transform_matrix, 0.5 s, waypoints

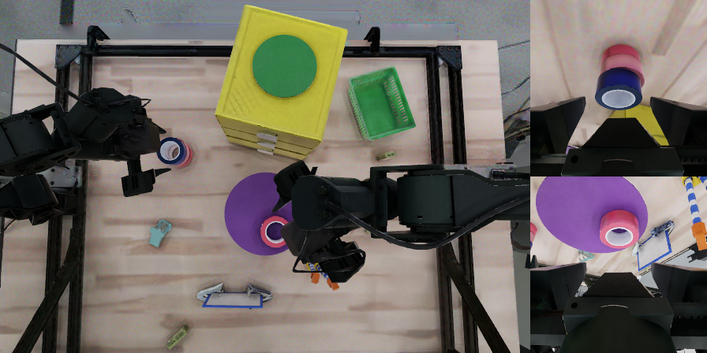R -50 -48 195, -29 52 -80, -87 -49 -1, 78. L 106 212 89, 8 -49 -87, 99 17 -1, 78. Camera 1 3 699, 8 -2 -100, 0 -100 2
right matrix: 0.401 -0.870 -0.286 -0.050 -0.695 -0.492 0.524 -0.048 -0.597 -0.012 -0.802 0.195; gripper: 0.078
left matrix: -0.148 0.986 0.075 0.106 0.854 0.166 -0.494 0.212 -0.500 -0.009 -0.866 0.089; gripper: 0.078

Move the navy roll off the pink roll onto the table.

right matrix: 0.401 -0.871 -0.283 -0.050 -0.694 -0.491 0.527 -0.048 -0.598 -0.015 -0.801 0.196; gripper: 0.079
left matrix: -0.148 0.986 0.080 0.108 0.856 0.168 -0.489 0.202 -0.496 -0.004 -0.868 0.071; gripper: 0.045
